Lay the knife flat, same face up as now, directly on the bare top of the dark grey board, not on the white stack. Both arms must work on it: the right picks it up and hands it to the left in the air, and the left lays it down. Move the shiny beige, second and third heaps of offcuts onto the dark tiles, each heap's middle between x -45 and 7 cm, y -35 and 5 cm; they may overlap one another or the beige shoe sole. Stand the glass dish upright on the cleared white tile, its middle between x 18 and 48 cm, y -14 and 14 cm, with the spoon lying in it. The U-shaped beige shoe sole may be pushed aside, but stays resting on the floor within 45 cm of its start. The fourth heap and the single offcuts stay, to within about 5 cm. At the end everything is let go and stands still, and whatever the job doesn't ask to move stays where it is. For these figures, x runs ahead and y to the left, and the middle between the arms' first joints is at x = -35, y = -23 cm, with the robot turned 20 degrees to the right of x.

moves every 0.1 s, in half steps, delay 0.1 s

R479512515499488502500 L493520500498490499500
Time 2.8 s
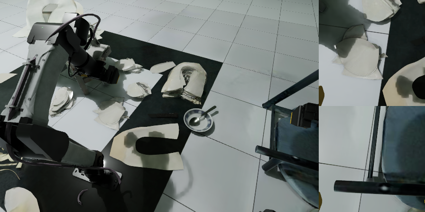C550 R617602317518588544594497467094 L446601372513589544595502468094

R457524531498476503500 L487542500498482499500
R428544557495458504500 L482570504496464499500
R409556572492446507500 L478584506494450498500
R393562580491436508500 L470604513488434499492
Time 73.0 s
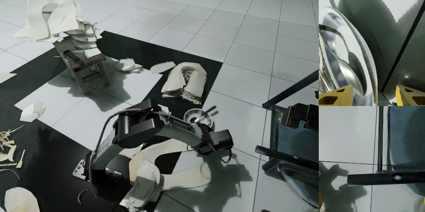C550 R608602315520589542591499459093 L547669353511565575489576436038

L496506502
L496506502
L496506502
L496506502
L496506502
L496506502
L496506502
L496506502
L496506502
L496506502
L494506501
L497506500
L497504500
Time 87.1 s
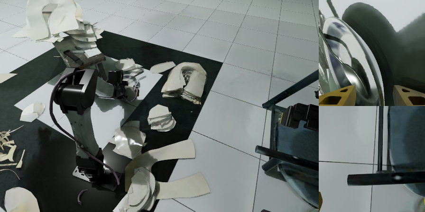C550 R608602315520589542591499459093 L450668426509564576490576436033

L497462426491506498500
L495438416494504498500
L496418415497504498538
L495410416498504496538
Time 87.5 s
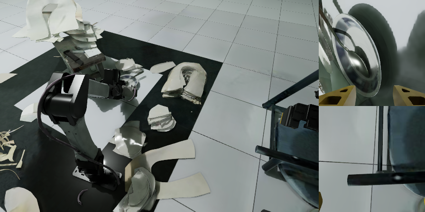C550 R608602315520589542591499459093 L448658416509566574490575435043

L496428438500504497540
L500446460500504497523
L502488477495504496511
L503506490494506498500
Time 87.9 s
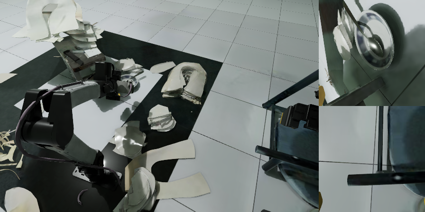C550 R608602315520589542591499459093 L447642408509564576490577437093

L502508497497504498500
L502508497497504498500
L502508497497504498500
L502508497497504498500
L502508497497504498500
L502508497497504498500
L502508497497504498500
L504508498
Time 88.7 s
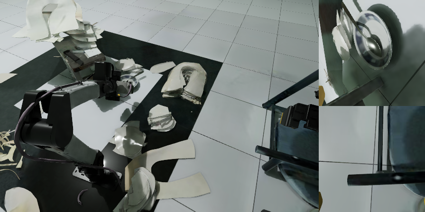C550 R608602315520589542591499459093 L447642407509565576490576436093

L502508497
L501508498
L501508498
L501508498
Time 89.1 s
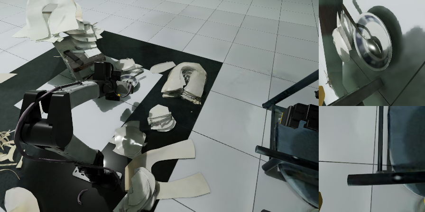C550 R608602315520589542591499459093 L448642407511565576489576436093

L501508498
L501506498
L500508497
L501506498
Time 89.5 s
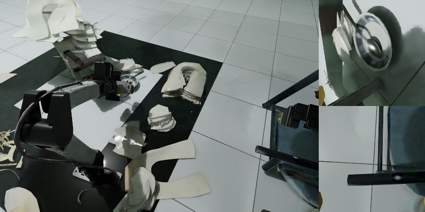C550 R608602315520589542591499459093 L448642407511565576489576436093

L500506500
L500506500
L500506500
L500506500
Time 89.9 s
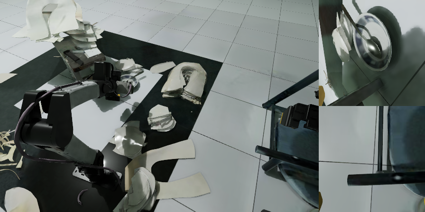C550 R608602315520589542591499459093 L448642407511565575489576436093

L500506500
L500506500
L500506500
L498506499
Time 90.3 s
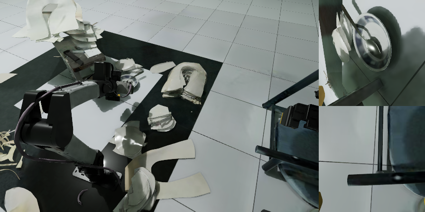C550 R608602315520589542591499459093 L448642407511565575489576436093

L498504499
L500506500
L500506500
L500504500
L500504500
L500504500
L500504500
L500504500
L500504500
done
